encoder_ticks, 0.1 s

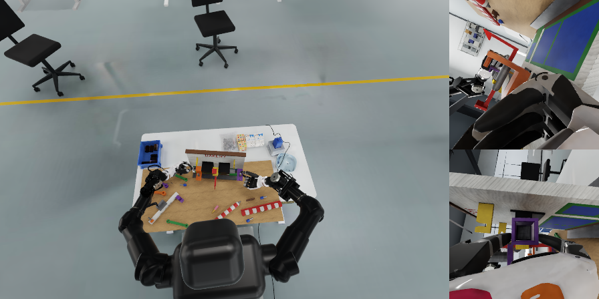R joints 71 -39 -14 67 67 -5 -36, 471 -133 192, 56 83 1, 8 -5 -100, 29, tips -25 119 189, -26 169 196, -32 130 140, -50 131 137, -69 135 136. L joints -47 25 -35 -51 37 -23 17, 506 158 186, 1 -97 -23, 91 10 -39, 0, tips 24 135 185, 25 160 190, 33 132 138, 50 134 137, 68 137 134. Camera 8 -25 1314, 49 -1 -87, -2 -100 0
2856,1608,1893,2806,2805,1988,1643,29,-25,119,189,-26,169,196,-32,130,140,-50,131,137,-69,135,136,1510,2328,1647,1465,2467,1783,2245,0,24,135,185,25,160,190,33,132,138,50,134,137,68,137,134

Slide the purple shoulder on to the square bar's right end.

2856,1608,1893,2806,2804,1988,1644,0,-25,119,189,-26,169,196,-32,130,140,-50,131,137,-69,135,136,1510,2328,1647,1465,2467,1783,2245,0,24,135,185,25,160,190,33,132,138,50,134,137,68,137,134
